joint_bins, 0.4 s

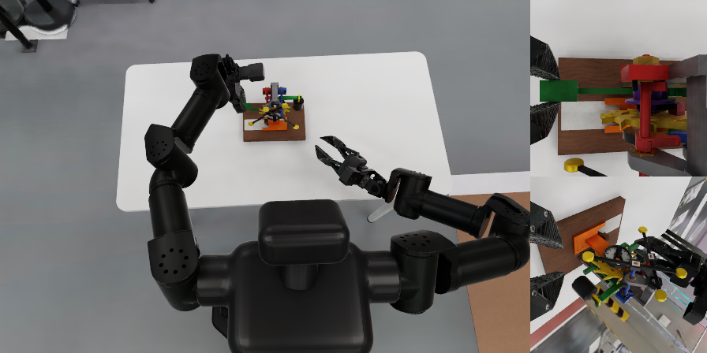R joints -38 -72 81 -116 -17 -5 -19, 443 -126 131, 72 63 -29, 65 -47 59, 27. L joints -72 18 -68 -47 -8 24 -78, 606 132 94, 0 -25 -97, -100 0 0, 24. Camera -24 57 1250, 30 0 -95, -2 -100 -1

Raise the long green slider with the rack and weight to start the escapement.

128 128 128 128 128 128 128 75 127 130 128 124 128 131 126 0
